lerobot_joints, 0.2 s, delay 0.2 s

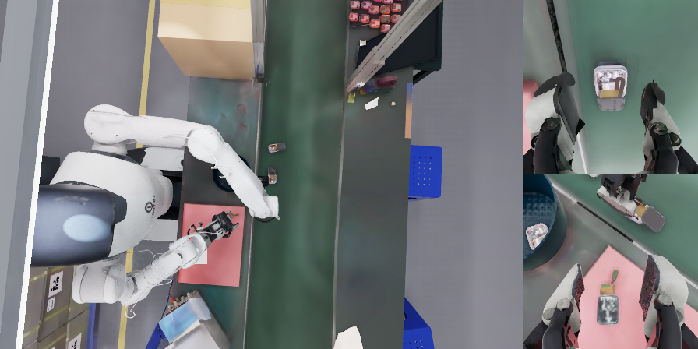R joints -89 -63 63 -133 -70 3 61, 364 -53 126, 63 49 -60, 61 -79 0, 55. L joints 0 -91 17 -47 -170 35 63, 494 14 45, 1 0 -100, 100 8 1, 57. Camera 480 83 1281, 0 5 -100, 100 7 0
{"right_j1.pos": -88.9, "right_j2.pos": -63.1, "right_j3.pos": 63.5, "right_j4.pos": -133.4, "right_j5.pos": -70.3, "right_j6.pos": 2.7, "right_j7.pos": 61.0, "right_grip.pos": 46, "left_j1.pos": 0.4, "left_j2.pos": -91.0, "left_j3.pos": 17.3, "left_j4.pos": -46.9, "left_j5.pos": -170.1, "left_j6.pos": 35.4, "left_j7.pos": 63.3, "left_grip.pos": 47}

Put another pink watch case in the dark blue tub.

{"right_j1.pos": -88.7, "right_j2.pos": -63.2, "right_j3.pos": 63.5, "right_j4.pos": -133.5, "right_j5.pos": -70.3, "right_j6.pos": 2.6, "right_j7.pos": 60.7, "right_grip.pos": 47, "left_j1.pos": 4.7, "left_j2.pos": -91.6, "left_j3.pos": 8.8, "left_j4.pos": -44.3, "left_j5.pos": -163.9, "left_j6.pos": 36.6, "left_j7.pos": 67.0, "left_grip.pos": 48}
